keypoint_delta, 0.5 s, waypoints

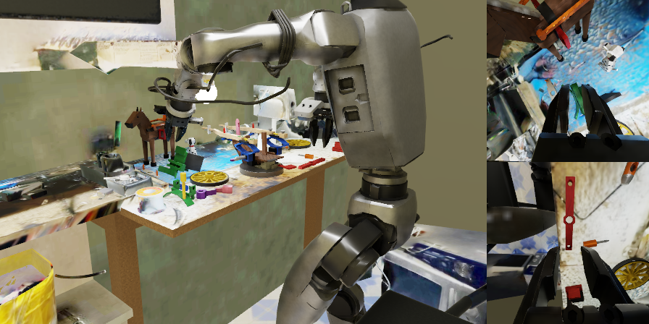R 197 248 998, -6 100 -6, -73 0 69, 27. L -167 215 914, -29 83 47, 94 16 31, 15. Camera 302, 0 29 96, 100 0 0

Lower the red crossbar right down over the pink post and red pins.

R500500500502500497496500504 L483527453485505483506517464
